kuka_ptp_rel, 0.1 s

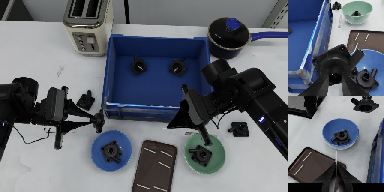R joints 27 95 92 -73 -50 -73, 245 -37 185, -25 76 -60, 96 28 -4, 1. L joints 11 86 68 -76 60 104, 265 196 164, 9 -86 -51, -99 -4 -11, 16. Camera 41 32 776, 44 1 -90, 3 -100 0

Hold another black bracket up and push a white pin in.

R: PTP_REL {A1 0.08, A2 -0.01, A3 0.01, A4 -0.04, A5 0.35, A6 0.03}
R: GRIP(0.0)
L: PTP_REL {A1 -1.54, A2 -3.22, A3 -4.75, A4 6.88, A5 2.23, A6 -6.11}
L: GRIP(0.0)
